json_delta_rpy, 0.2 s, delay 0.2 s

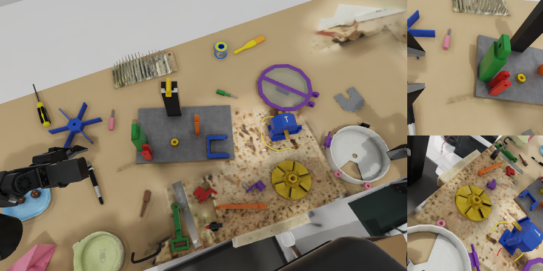R 144 -447 136, 22 65 -73, 59 -68 -43, 107. L 477 252 128, 35 -45 -82, -88 15 -46, 34. Camera 167 39 822, 33 -14 -93, -38 -92 0

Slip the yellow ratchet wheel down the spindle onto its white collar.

{"right": {"position": {"x": 0.5, "y": 0.2, "z": 0.6}}, "left": {"position": {"x": 3.9, "y": 5.2, "z": -10.5}, "rotation": {"roll": 6.6, "pitch": 0.2, "yaw": -11.7}, "grip": 0.31}}
